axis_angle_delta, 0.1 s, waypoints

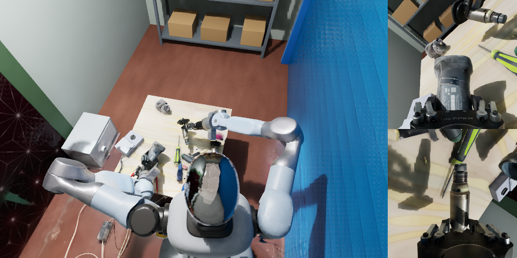R 599 132 115, 30 70 -65, -35 72 61, 35. L 428 310 95, 88 5 -48, -31 -69 -65, 63. Camera -171 25 1275, 55 4 -83, 3 -100 -2

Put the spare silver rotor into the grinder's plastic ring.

right position: -1.0 2.8 1.6; rotation: 0.73 0.09 -0.68 16.6; gripper: 0.0
left position: 0.0 0.1 0.0; rotation: 0.63 0.62 0.47 0.7; gripper: 2.3
